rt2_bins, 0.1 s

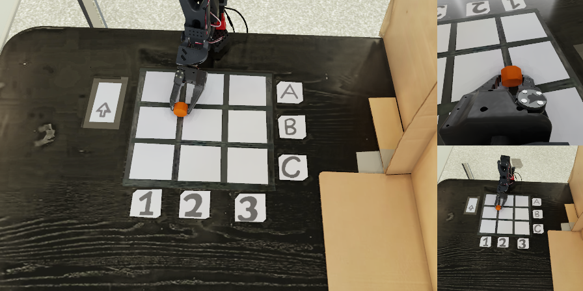R 198 -31 18, 79 -9 -61, -13 -99 -1, 30. Camera 767 82 803, -52 -2 -85, -10 99 3

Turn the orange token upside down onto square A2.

0 127 129 128 128 128 128 223
